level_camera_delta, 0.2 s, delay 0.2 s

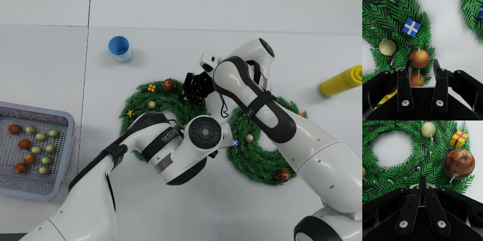R 13 836 210, -67 70 -24, -33 1 94, 0. L 63 811 38, 3 100 -2, 81 -3 -59, 42. Camera 867, 1 99 15, 100 -1 0

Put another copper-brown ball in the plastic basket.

R500515501501500500501 L500519508503498504499
